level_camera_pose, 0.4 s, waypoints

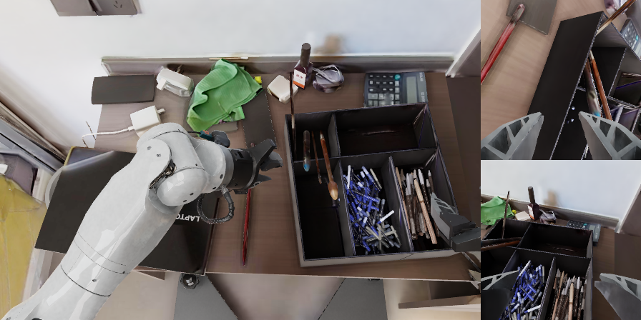R 300 607 174, -21 59 78, 97 1 25, 79. L 10 715 260, 57 79 23, 68 -61 40, 35. Camera 843, -7 93 37, 100 7 0
R575652293479559578597501525079 L502679315557579523568439540035

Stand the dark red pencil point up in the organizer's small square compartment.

L497686308534585540589458515034
